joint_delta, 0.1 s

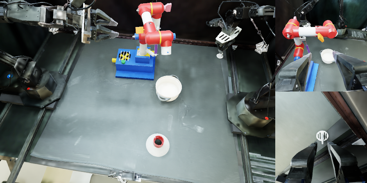R joints -76 13 23 1 54 -32, 349 -375 45, 0 0 -100, 73 -68 0, 22. L joints 7 -35 39 31 16 -34, 84 104 345, 26 -92 -30, -96 -28 2, 48. Camera -426 -59 777, 53 9 -84, 15 -99 -2

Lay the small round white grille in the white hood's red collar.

R500507507500485498500
